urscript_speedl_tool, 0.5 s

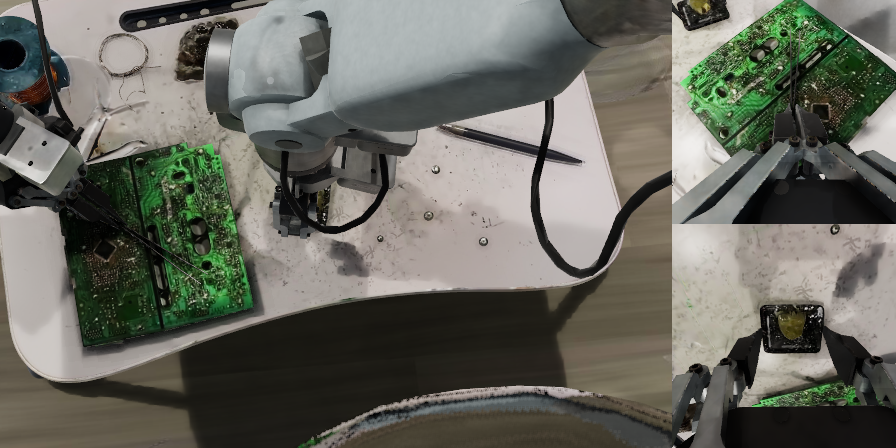R -31 961 289, -1 100 0, -10 0 -99, 56. L -206 951 263, 57 76 -32, -51 1 -86, 4. Camera 974, 0 96 26, 100 0 0

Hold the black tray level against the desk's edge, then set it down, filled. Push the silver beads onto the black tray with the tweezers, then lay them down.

speedl(in_tool([0.015, 0.013, -0.050, 0.01, 0.00, 0.18]), a=5) # right
rq_move(130) # right
speedl(in_tool([0.040, -0.008, -0.016, 0.09, -0.03, -0.11]), a=5) # left
rq_move(255) # left
